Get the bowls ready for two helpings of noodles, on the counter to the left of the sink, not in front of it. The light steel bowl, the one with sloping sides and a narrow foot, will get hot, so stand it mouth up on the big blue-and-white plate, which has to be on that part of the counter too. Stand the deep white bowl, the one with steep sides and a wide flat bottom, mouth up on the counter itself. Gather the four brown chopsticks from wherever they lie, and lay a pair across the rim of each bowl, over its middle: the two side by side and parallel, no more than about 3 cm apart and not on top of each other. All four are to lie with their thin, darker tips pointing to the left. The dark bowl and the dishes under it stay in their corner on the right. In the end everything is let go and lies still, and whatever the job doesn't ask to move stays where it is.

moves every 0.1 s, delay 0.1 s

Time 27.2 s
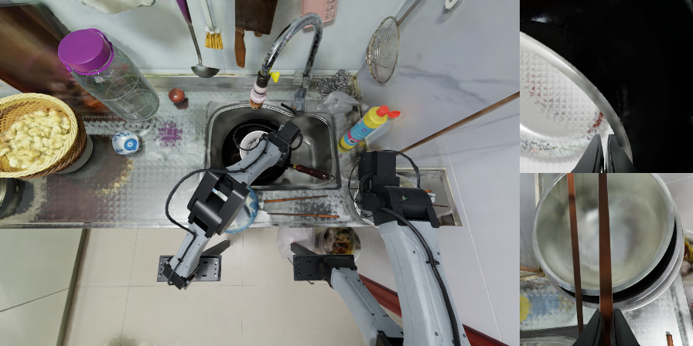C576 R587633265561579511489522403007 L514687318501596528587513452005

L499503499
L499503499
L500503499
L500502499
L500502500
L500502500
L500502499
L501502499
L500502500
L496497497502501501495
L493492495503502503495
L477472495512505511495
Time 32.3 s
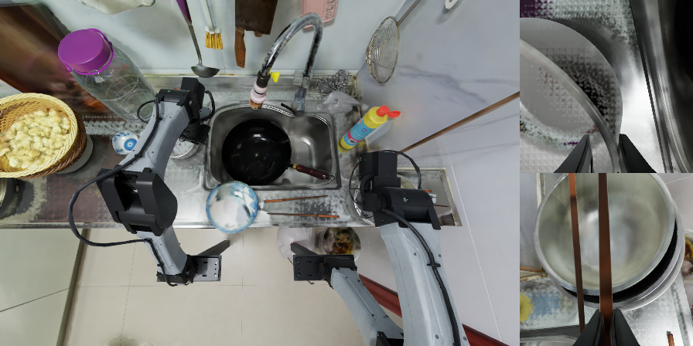C576 R587633265561579511489522403007 L440659323475597507593526474041

L499504499
L500504499
L500503499
R493500499498493500495 L500503499
R487501498496486500495 L500502499
R471501494496473500495 L500498499
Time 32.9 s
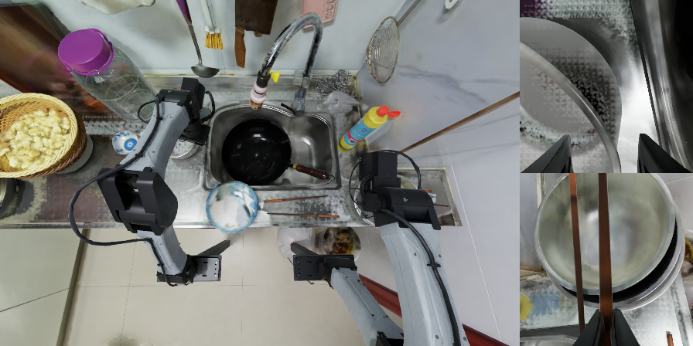C576 R586632265560579513493522403007 L440660323475597507593526473041

R457503490496462500495 L501495499501500500500
R442506485497450499495 L504485501505501499500
R435508484498442498495 L506475502508502499500
R429507485501437498495 L509461499512503497500
R427506486503436497495 L513448497516505495500
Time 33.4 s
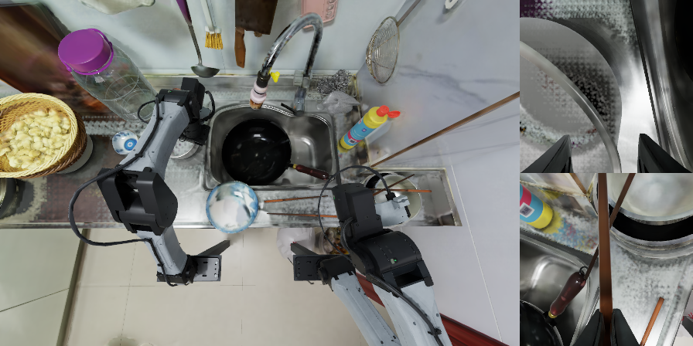C576 R562630262538577552555526421007 L440658323475596509593526474041

R421504488506435497495 L513441481517506493488
R418502488508436497495 L514443467515508492488
R418503491508441494495 L512449448513510491494
R420505493508446491495 L510453438512510490500
R426513505505453484495 L509456430511511490500
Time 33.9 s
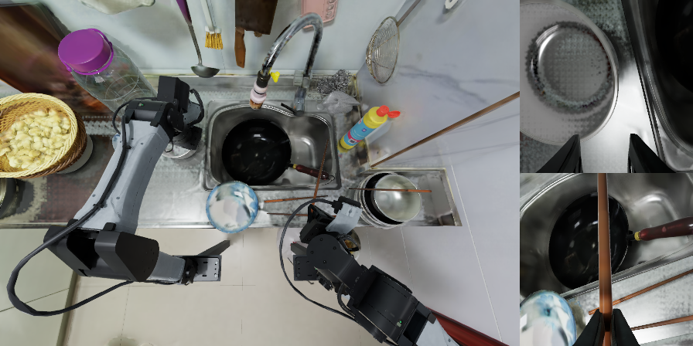C576 R525623261477562575593536499007 L443635306486594531594522473030

R431521515503459477495 L508457430512511490500
R434529527502462472495 L505460431513510492500
R435527533503463472495 L504462433513509493500
R435517539505462476495 L504466444514507494500
R434512540506460478495 L503470454514506495500
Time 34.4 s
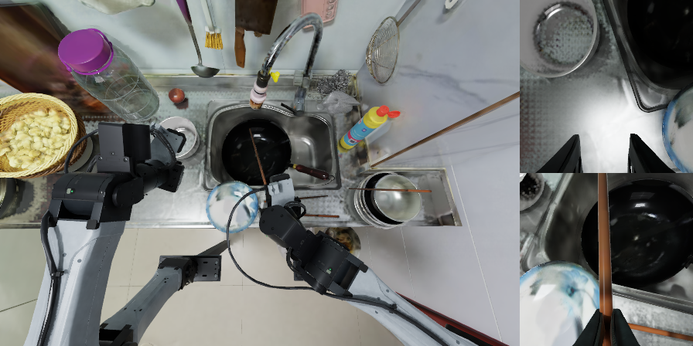C576 R498633276468571563591504541007 L442616281497586550594520471030

R433509541508459481495 L503481468510505497500
R431510540509458482495 L504490477506504498500
R431512540510457484495 L504499487502504498500
R431512540511456485495 L504504492500503499500
R431512539513455486495 L504505494499503499500
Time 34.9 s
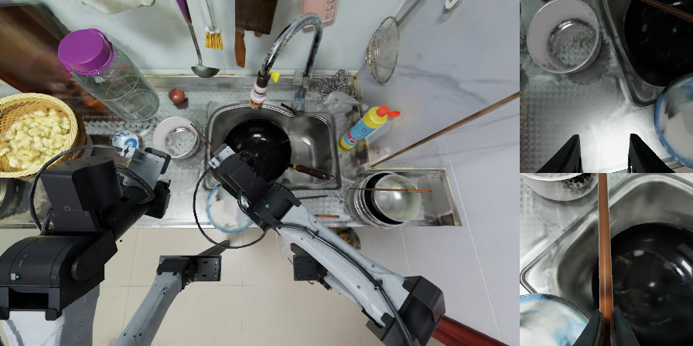C576 R472638297457574552560480578007 L441610275500582558594520472030

R430513539513454488495 L504506494499503499500
R430513540514456490495 L504505494499503499500
R432514541514458491495 L504505494
R438514539513465494495 L503503496
R442513538513471498495 L502502497
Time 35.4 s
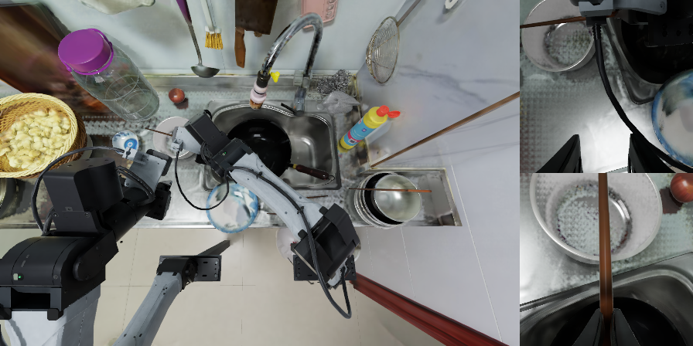C576 R448642316446573542518461591007 L442612274501582557593519470030

R455516528509479500495 L501501498
R467520520505486501495
R481525507500491499495
R490528500497494499495
R494525497496496499495
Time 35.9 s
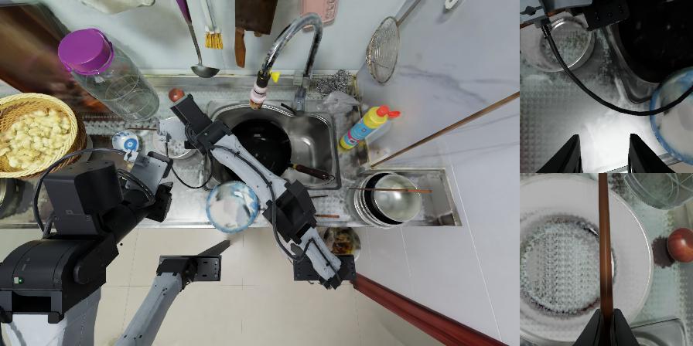C576 R437648325441571539502453588007 L442612273502582557593519469030

R495521496496497499495
R495516497497497500495
R496513497497497500495
R496511497497498501495
R495511497497498501495
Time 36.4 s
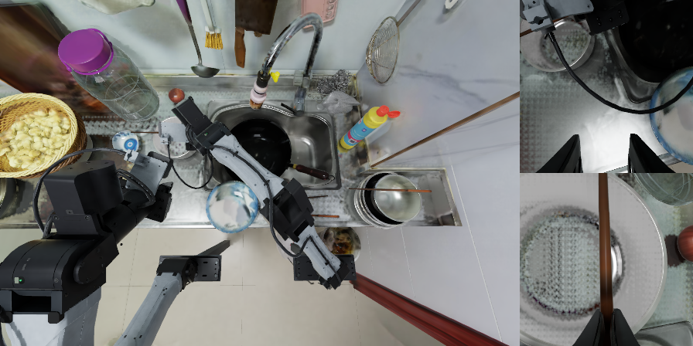C576 R437650325441571538501454589007 L442612273502582557593519469030

R496512497497498501495
R496512497497498501495
R496511497497498501495
R497508498
R498503499
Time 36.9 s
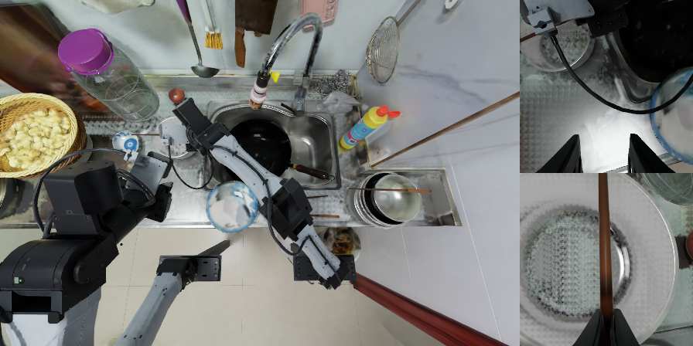C576 R436653324440572535499456590007 L442612273502582557593519469030

hold
hold
hold
hold
R501505500500501499495
R501511500499501498495
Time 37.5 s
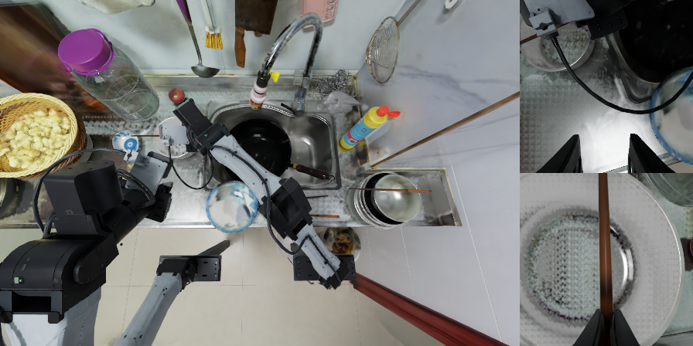C576 R436653324439572535499456590007 L442612273502582557593519469030

R501511500498501498514
R501511499498501498508
R501508500499501498505
R501503500
R501502500
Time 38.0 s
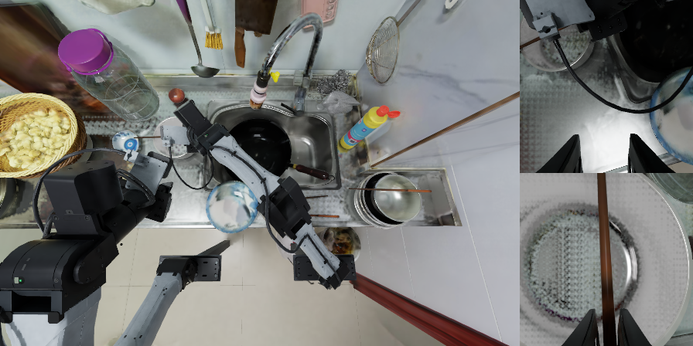C576 R435655324440572534499457590015 L442612273502582557593519469030

R501502500
R501502500
R501488500502500501500
R501474500503500503500
R501475500503500503500
R501476500503500503500
R500471501504501504500
R500467501504501505500
R502458501504504507500
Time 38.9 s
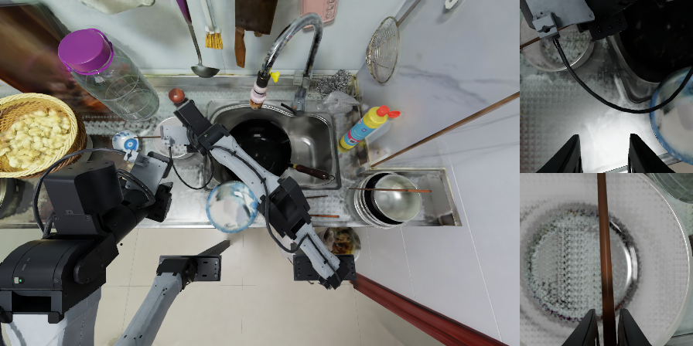C576 R436655324440573534499457590015 L442612273502582557593519469030

R505448502504506510500
R522445494499512510500
R539448486493516509500
R562460477487522506500
R575470472483527505500
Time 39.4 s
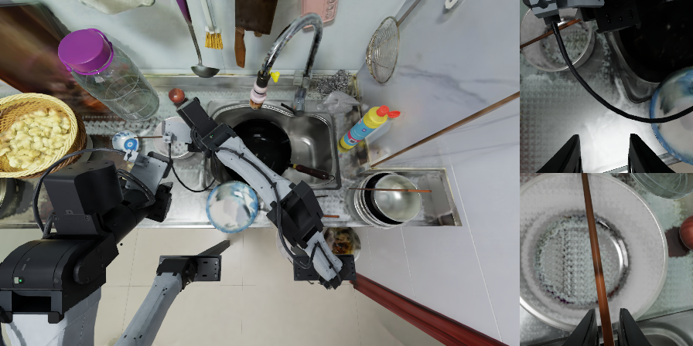C576 R448645319442572537518467593015 L442612273502582557593519469030

R584478467481530504516
R586483465480532504516
R587486463480534504508
R587487462481535504500
R586489462482537504500 L506501503502503500500
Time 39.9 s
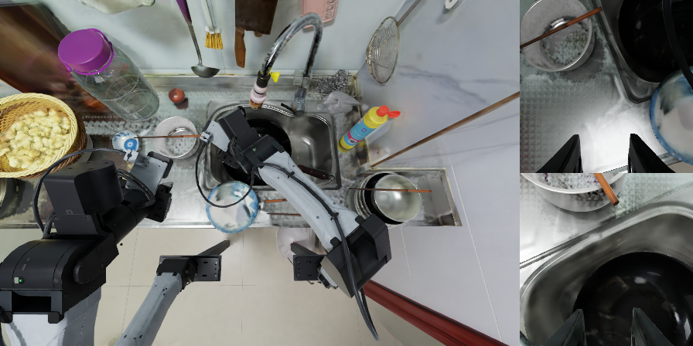C576 R479642306455582536552491585030 L442612273502582557593519469030

R585489462483538504500 L513501506503507500500
R584491462484540505500 L529507508503515500500
R583492462485541505500 L544513509503522499500
R582494462487544505500 L559522506501528499500
R581494463488546505500 L568528503499532499500
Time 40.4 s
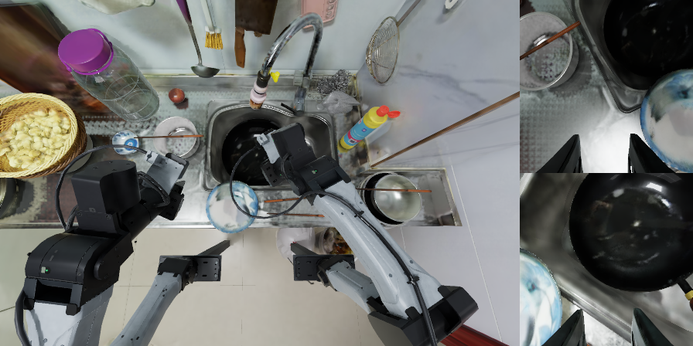C576 R514638290471589535588510547030 L453616276512581558586521453030

R580495463488549505500 L574531500498533499500
R579496465489551505500 L575535499497533499500
R578497468491554506500 L574537497495531500500
R577497470493556506500 L573537494495530500500
R577497475494558506500 L573538493495528500500
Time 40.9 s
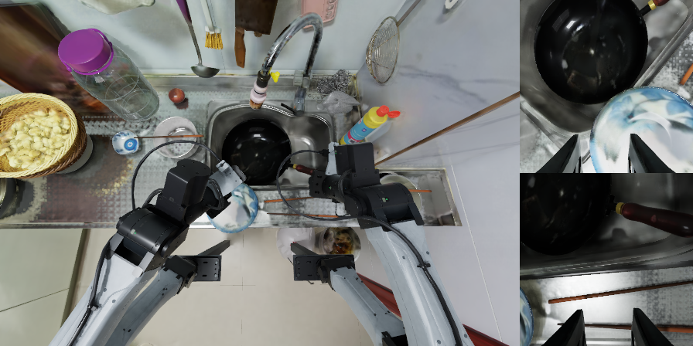C576 R548634277489593534595519477030 L483630276535582545558519421030

R576498480495560505500 L572539491494527501500
R576499487494559505500 L570540490493526502500
R576496493495559505500 L570540490494524502500
R576494500495555505500 L570536491495522501500
R575495501495551505500 L571530492495521501500
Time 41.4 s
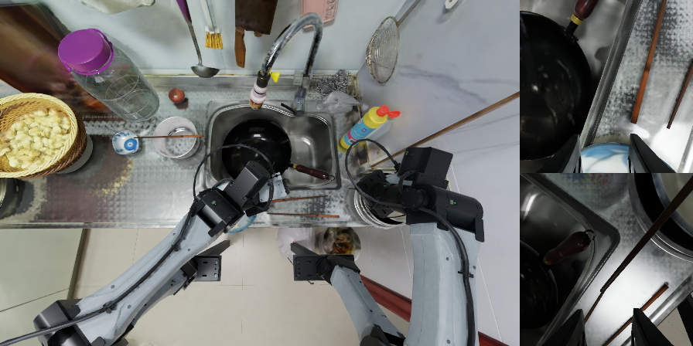C576 R580634273506597525545520413030 L509650273541588524529513405030

R568494503496542503500 L566523495496518500500
R561494503497535502500 L561519497497515499500
R543494503499524500500 L547511498499511498500
R531495501500516499500 L537505499500509497500
R515495499500508498500 L526498500500506496500
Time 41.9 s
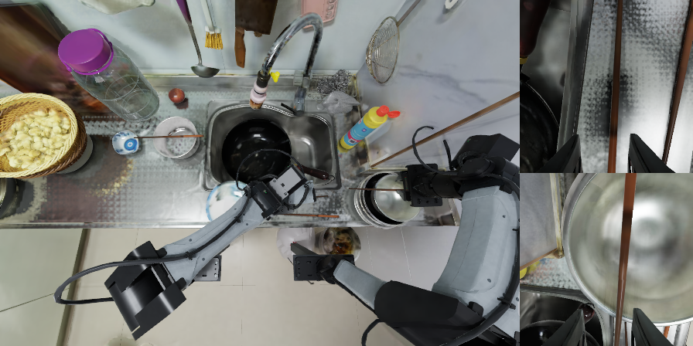C576 R603633275510598517502517401030 L526661271540591513514508401030

R507496497499504498500 L521495500501505496500
R502497496 L517494499501504496500
R502497496 L517494499501504496500
R502497497 L517494499501504496500
R502497497 L516494499501504496500
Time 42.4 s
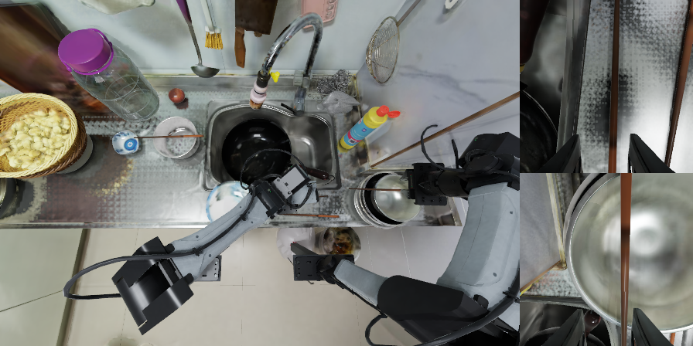C576 R605633275511598516498516401030 L529660271542590512512508401030

R502497497 L512496499500503497500
R501498498 L507499499
R500498499 L504500500
R500498499
R499498499
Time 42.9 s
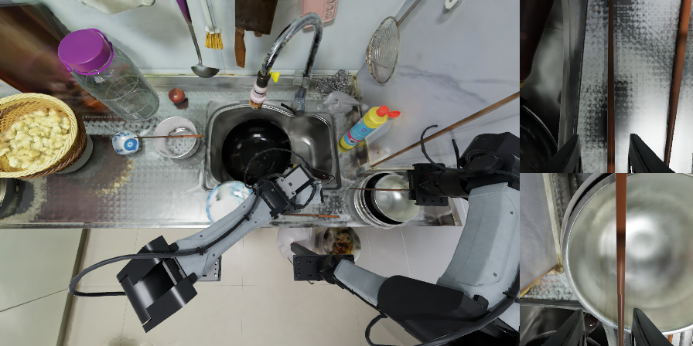C576 R605632274512598515498515401030 L531660271544589511510507401030

R499498500
R499498500
R499498500
R499498500
R499498500
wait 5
R500503499 L500503500
R500506499499500502500 L500506500499500502500
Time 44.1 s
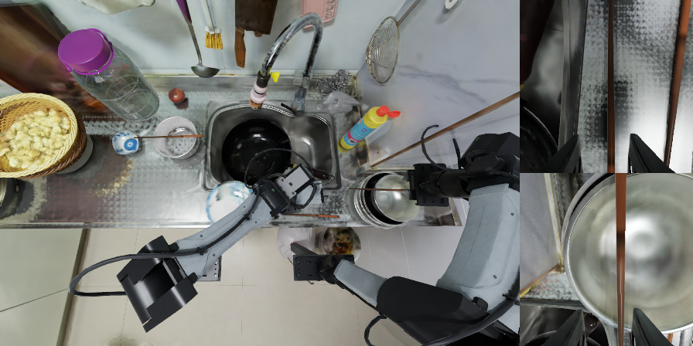C576 R605632274512598515498516401030 L532660271544589511510508401030

R500515499496500504500 L498515498497500504500
R499524500494500506500 L498522498496501506500
R499534499491500508500 L496528497495501507500
R499542499488500510500 L497530497495501507500
R498542497488500510500 L496527496495500506500
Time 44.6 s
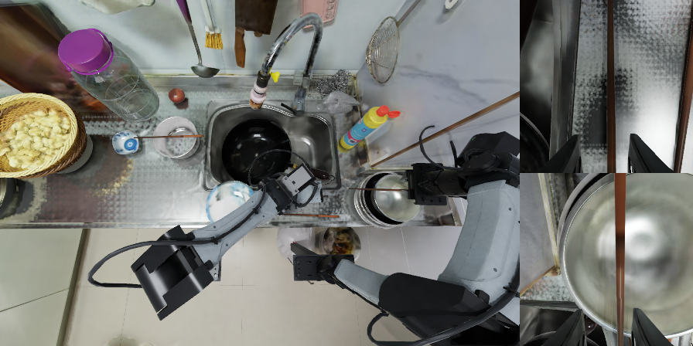C576 R606636275509599511498511401030 L532668271539592507509504400030

R497539496489500509500 L497522497496500506500
R497531496491500507500 L499514499498500503500
R497526496493500506500 L500508500
R497521496494500505500 L499506499
R497519496495500505500 L499506499
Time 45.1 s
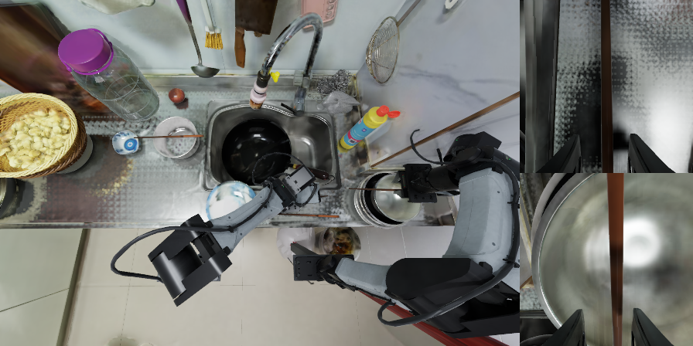C576 R606642275504600504497504400030 L532674271535593504509502400030

R497518496495500504471 L497507498499500502484
R497517496495500504471 L496509497498500503484
R497517496496500504490 L496507497498500502477
R497517496496500504500 L495507497499500503485
R497514497496500504500 L494507497499500503495
